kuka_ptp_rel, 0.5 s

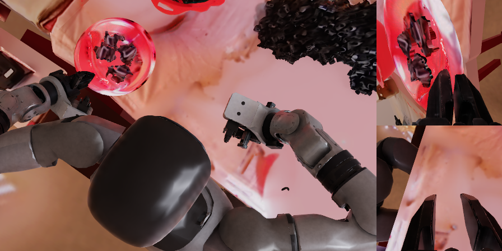R joints -86 -65 84 -31 60 29 32, 180 -12 123, -18 59 -79, 97 26 -2, 25. L joints 65 53 21 -13 48 -25 12, 95 284 38, 72 -16 -67, -66 16 -74, 2. Camera -13 -57 1072, 14 11 -98, 61 -80 0

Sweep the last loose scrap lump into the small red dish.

R: PTP_REL {A1 0.37, A2 -0.93, A3 -0.06, A4 -0.40, A5 -0.15, A6 -0.64, A7 -0.32}
R: GRIP(24.3)
L: PTP_REL {A1 -4.32, A2 1.50, A3 -1.04, A4 0.08, A5 -3.23, A6 1.80, A7 -4.13}
L: GRIP(0.0)
